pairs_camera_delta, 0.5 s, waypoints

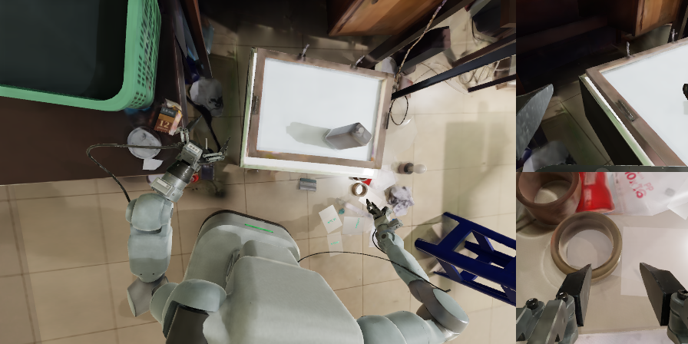R 729 193 1124, 15 -57 81, 87 47 17, 43. L -127 -139 524, 50 -82 27, 81 56 18, 101. Camera 1089, 15 8 -99

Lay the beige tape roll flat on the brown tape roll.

R: position x=+17 y=-51 z=+73 rotation rx=-0.2 ry=+0.3 rz=+0.2 grip=-1
